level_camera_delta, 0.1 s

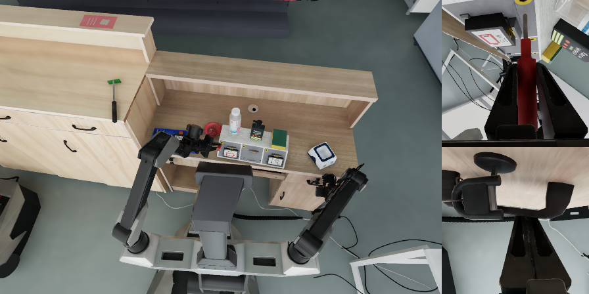R 531 1202 462, -1 77 64, 100 3 -2, 0. L -17 988 598, 77 55 32, 31 -76 57, 16. Camera 1104, -1 86 51, 100 1 0

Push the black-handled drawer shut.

R505491509504499498500 L500500500500500500484
